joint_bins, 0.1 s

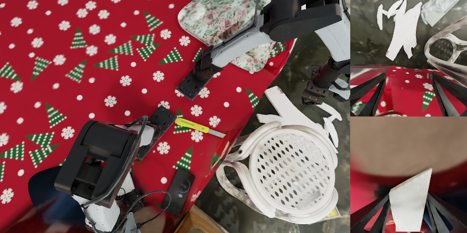R joints -68 104 46 -33 1 -41, 97 -394 351, -2 1 -100, -46 -89 0, 70. L joints 31 119 82 -40 5 21, 377 363 407, 23 3 -97, 18 -98 1, 92. Camera 142 -181 1110, -15 18 -97, 77 64 0

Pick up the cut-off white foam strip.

128 128 128 128 128 127 158 128 128 128 128 128 128 238
